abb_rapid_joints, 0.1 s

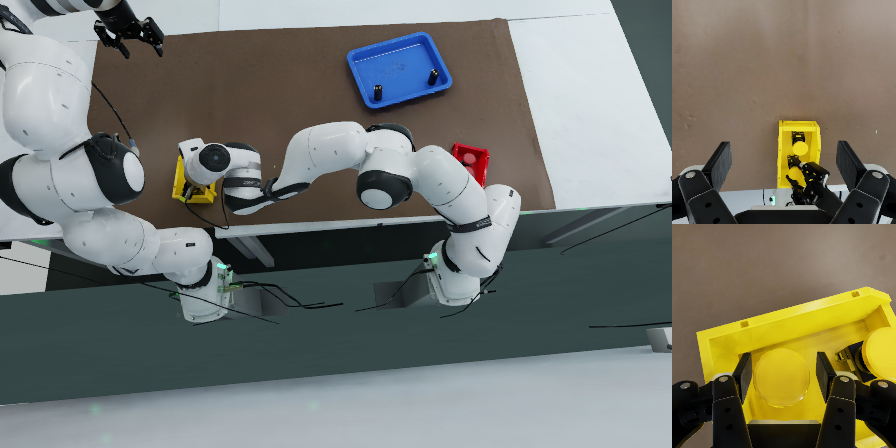R joints 57 50 18 -73 -35 153 25, 266 423 65, 21 52 -83, 94 -35 1, 56. L joints -3 -7 2 -100 -2 92 6, 514 450 340, -4 -4 -100, -4 -100 4, 87. Camera -243 -16 1138, 30 -2 -95, -6 -100 0
T_ROB_R: MoveAbsJ [57.1,50.4,18.4,-72.7,-35.0,153.0,24.9], vmax, fine, tool0;
T_ROB_R: g_MoveTo 55.8;
T_ROB_L: MoveAbsJ [-2.7,-6.6,2.1,-100.0,-2.2,91.8,6.4], vmax, fine, tool0;
T_ROB_L: g_MoveTo 87.2;

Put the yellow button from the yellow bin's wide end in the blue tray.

T_ROB_R: MoveAbsJ [57.1,50.5,18.5,-72.4,-34.8,153.3,25.4], vmax, fine, tool0;
T_ROB_R: g_MoveTo 16.3;
